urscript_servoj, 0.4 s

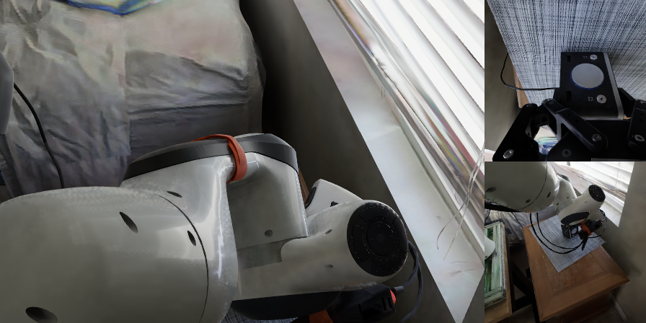R joints -70 66 50 -124 -35 144 -101, 471 16 67, -13 57 -81, -98 -22 0, 77. Camera 299 -505 788, 18 71 -69, 97 -25 0
servoj([-1.2255, 1.1473, 0.8761, -2.1559, -0.6107, 2.5068, -1.7567])
rq_move(28)

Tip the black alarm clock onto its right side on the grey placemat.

servoj([-1.2464, 1.1252, 0.8906, -2.1657, -0.5877, 2.4890, -1.7755])
rq_move(0)
